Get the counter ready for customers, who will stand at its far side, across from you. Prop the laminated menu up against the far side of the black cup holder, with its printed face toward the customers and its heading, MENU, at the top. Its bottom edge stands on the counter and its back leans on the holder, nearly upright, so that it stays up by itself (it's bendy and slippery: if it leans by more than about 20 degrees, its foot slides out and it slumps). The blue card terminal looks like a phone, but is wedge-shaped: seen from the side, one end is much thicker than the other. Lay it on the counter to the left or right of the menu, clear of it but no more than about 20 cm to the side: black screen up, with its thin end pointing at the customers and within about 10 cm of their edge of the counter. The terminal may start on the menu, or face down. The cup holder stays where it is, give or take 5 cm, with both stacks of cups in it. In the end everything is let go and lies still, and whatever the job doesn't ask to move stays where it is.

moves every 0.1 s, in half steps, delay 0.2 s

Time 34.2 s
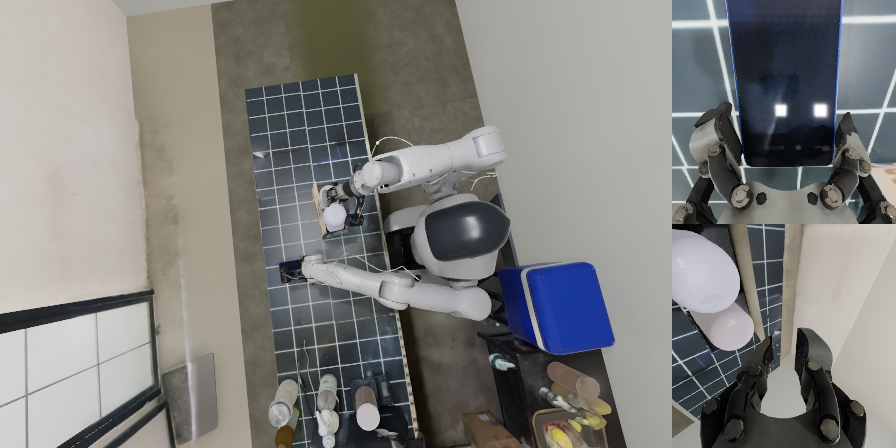C583 R491740304433573485430431482024e608692329 L456827238470595496489500599101e551745222

L494494498
L493494493
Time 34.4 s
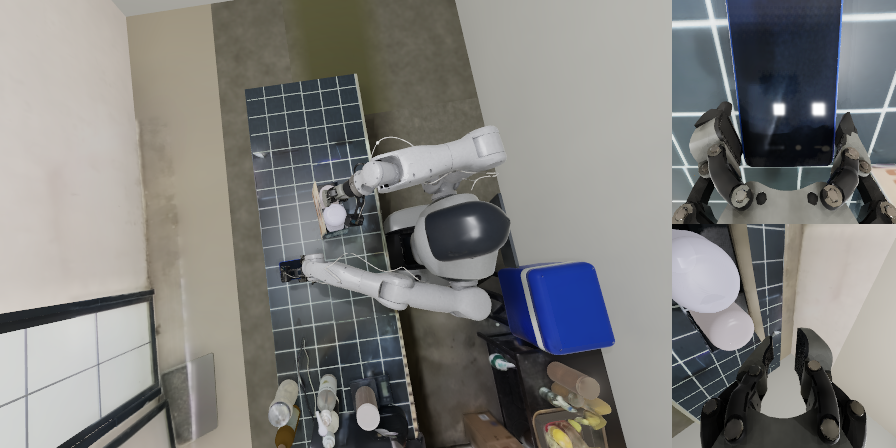C583 R491740304433573485430431482024e608692329 L456827239470595496489501599101e550745221

L494494494
L495494497
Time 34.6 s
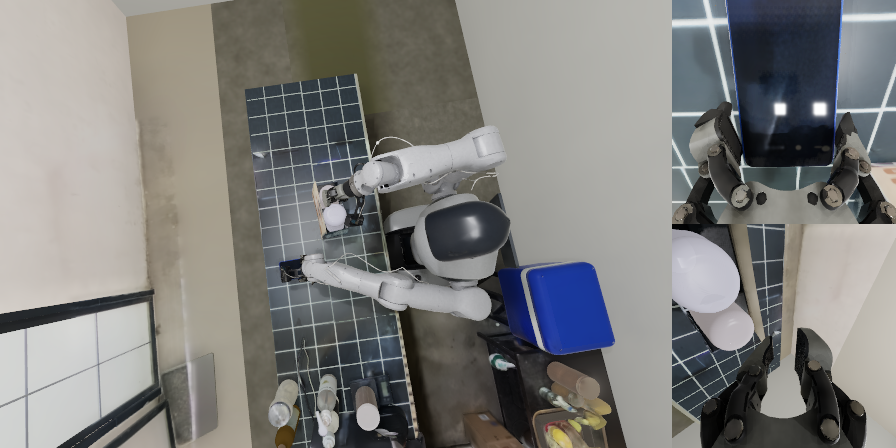C583 R491740304433573485430431482024e608692329 L456827239470595496489500599101e550745221

L497496498
hold
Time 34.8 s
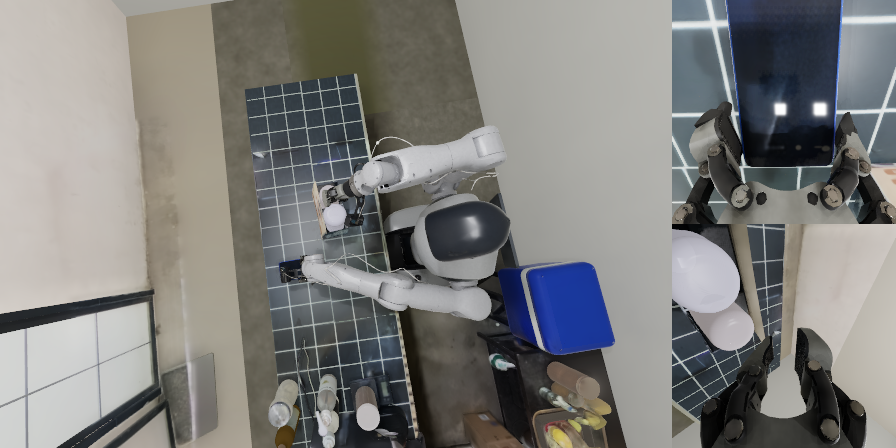C583 R491740304433573485430431482024e608692329 L456827238470595496489501599101e550745221

hold
hold
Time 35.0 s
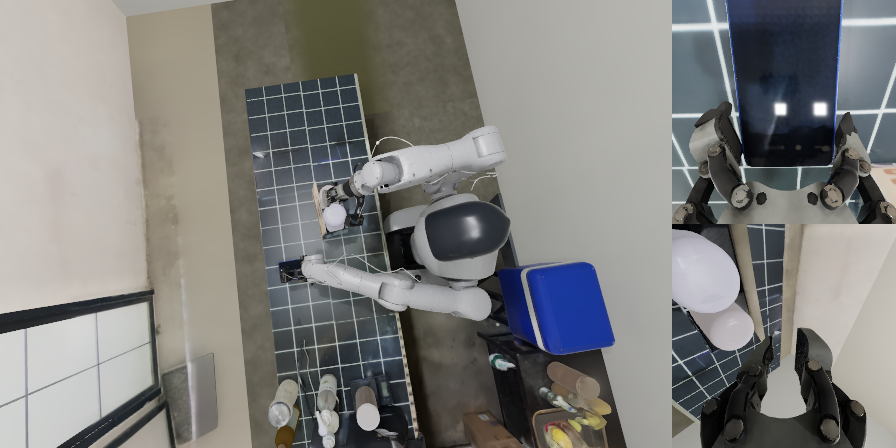C583 R491740304433573485430431482024e608692329 L456826238470595496489500599101e550745221

hold
L499504502
L499510502498500499490
L501510503498500499521
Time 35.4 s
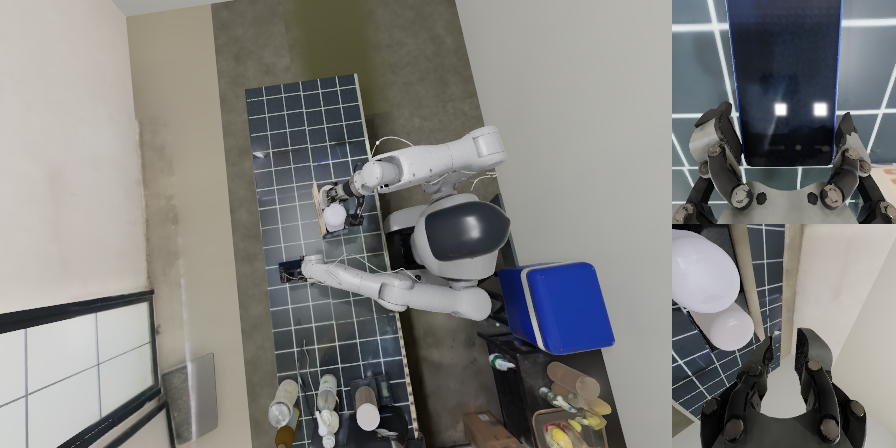C583 R491740304433573485430431482024e608692329 L455826238469595496489500599101e550745221

L504506505498500499521
L503504507498502499518
